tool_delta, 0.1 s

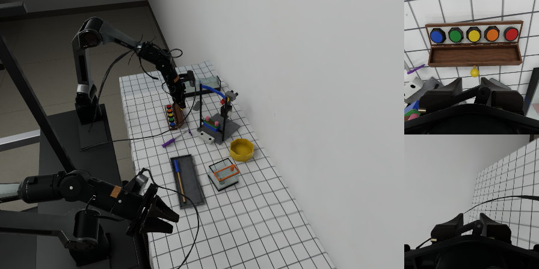R -70 591 292, 90 40 -19, -44 83 -33, 29. L -80 754 914, 27 96 4, -18 1 98, 27. Camera 836, 0 72 69, 100 0 0

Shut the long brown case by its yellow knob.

R500500500500500500499 L508503520499502499499
